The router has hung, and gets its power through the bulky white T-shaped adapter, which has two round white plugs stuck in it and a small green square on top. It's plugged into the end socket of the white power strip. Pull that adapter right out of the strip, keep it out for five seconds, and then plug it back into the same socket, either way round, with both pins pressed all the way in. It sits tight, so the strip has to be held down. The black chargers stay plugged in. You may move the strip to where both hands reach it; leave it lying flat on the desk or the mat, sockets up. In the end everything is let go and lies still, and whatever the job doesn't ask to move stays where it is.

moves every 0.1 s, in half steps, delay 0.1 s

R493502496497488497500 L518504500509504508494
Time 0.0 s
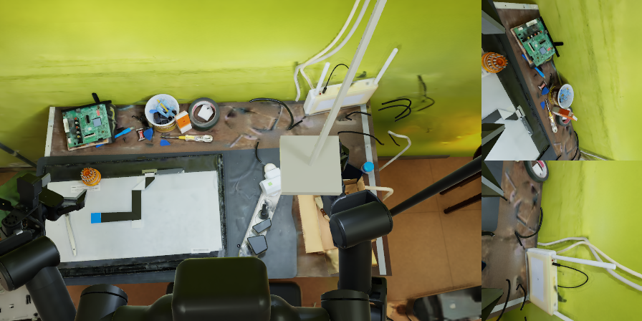C572 R553781353490556582599497514107e575777240 L388785329532557575592500461106e410775216

R484504491494476495500 L536508502519508514494
R479508487494466489494 L561520497525516517484
R475510486492462485494 L572524497527522521487e528486434
R473512485490460484491 L576530495527524521481e506476433
R471510485490460484494e594436529 L576532492526526522487
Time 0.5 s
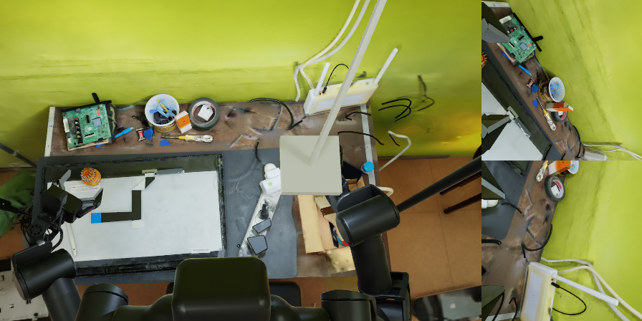C572 R547782350473563573591491541100e588770243 L402787330535545582584525451088e415774208

R473512485492462482492e591428532 L578532494524526521481
R479512487493462481495 L578530496524526521487e474476472
R473514485495462482492 L578528496523528523481e455474482
R475514486496462480495 L579532492520532523487
R473514482493462481492 L579530495521532521481
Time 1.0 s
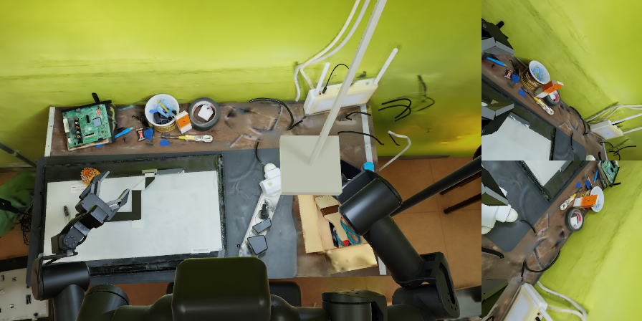C572 R538786345459573555566482573089e606754252 L423794329548533581559556442058e410770203

R475512486494464479495 L576528498521530521487
R474512488496466480492 L576524498521532521481e466498526
R473514485496466480495 L576524498520534520487e462498534
R473514485496466480492 L576526498518534521481
R475514486496468478495 L575524499518534519487
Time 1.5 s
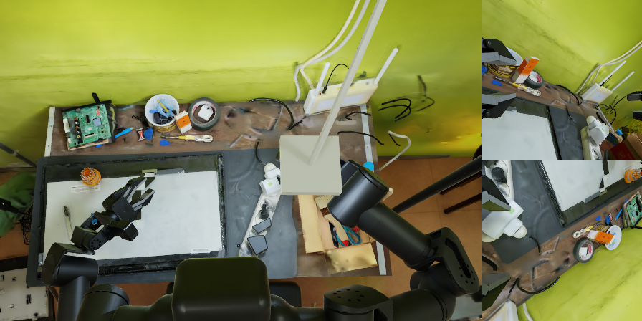C572 R531789340458582539537477590078e609743263 L442800328564530570529575441032e404770211

R477516487496470478493 L575520499520536517481
R474516488497470479495 L575522499520538517487
R472516486496470478492 L575522499518540516484
R472518486496472478494 L574522501517540515490
R475518489496472478495 L574520501518540513487
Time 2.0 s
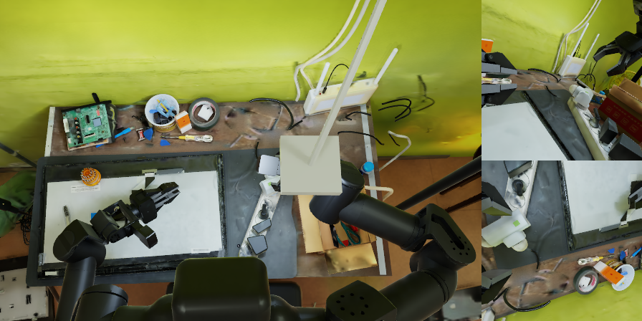C572 R525794336467591525508476597069e606737275 L461806327581531550498586450005e401773226

R477520487494474476500 L575520499518540513492
R478522489494474476500 L574522498519542512500
R478524489494476476500 L574520498518544510500
R481526491496476475500 L572522500519544509500
R481526491496476475500 L574520501520544507500
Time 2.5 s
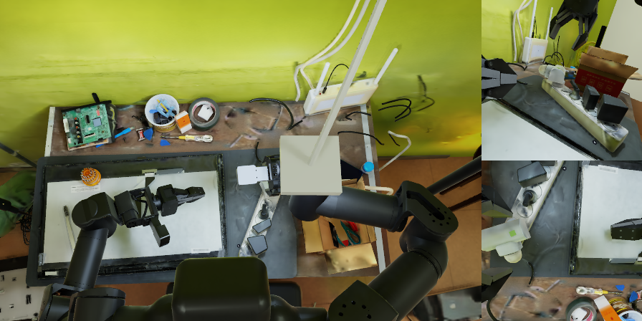C572 R519800333482597514482483597067e597732287 L479813325592533522474592470000e404773248

R485528492493478475500 L574522498519544506500
R488530495491478474500 L574520498520544504500
R494532498491480474500 L572520497520544504500
R497534500493480475500 L573520495521544503500
R502528501494486479500 L558516495517538499500e528462589
